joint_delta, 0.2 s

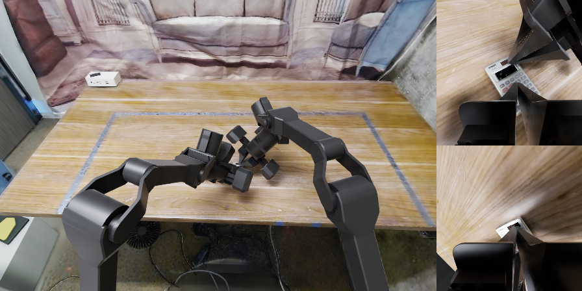R joints 17 141 119 -52 -23 58, 492 -24 21, 13 45 -89, -57 -70 -43, 0. L joints -24 118 70 0 15 0, 448 3 22, 49 -50 -71, -55 -81 20, 0. Camera -13 25 630, 69 4 -72, 3 -100 -2

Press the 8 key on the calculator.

R502513516482506504500 L497493507487498496500
